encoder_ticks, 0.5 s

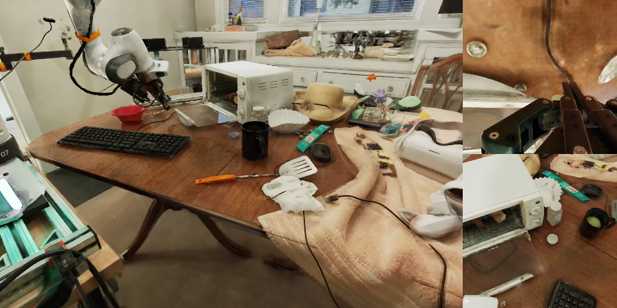R joints 20 30 6 -132 23 194 4, 584 224 51, 46 17 -87, 2 98 20, 0. Camera 12 -657 353, 66 59 -47, 66 -75 -2
2272,2390,2115,543,2307,4254,2095,0

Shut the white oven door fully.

2248,2446,2135,570,2305,4285,2100,0
